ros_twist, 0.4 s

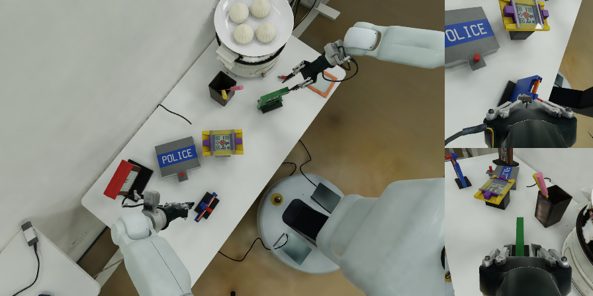R 481 -325 168, 38 60 -71, 85 -53 0, 40. L 498 256 179, -25 -44 -87, -81 -40 43, 0. Camera 434 161 1176, 10 -13 -99, -80 -60 0

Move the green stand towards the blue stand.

right_twist: {linear: {x: 0.024, y: 0.039, z: -0.047}, angular: {x: 0.00, y: 0.00, z: 0.00}}
right_gripper: {position: 0.040}
left_twist: {linear: {x: 0.000, y: 0.000, z: 0.000}, angular: {x: 0.00, y: 0.00, z: 0.00}}
left_gripper: {position: 0.000}
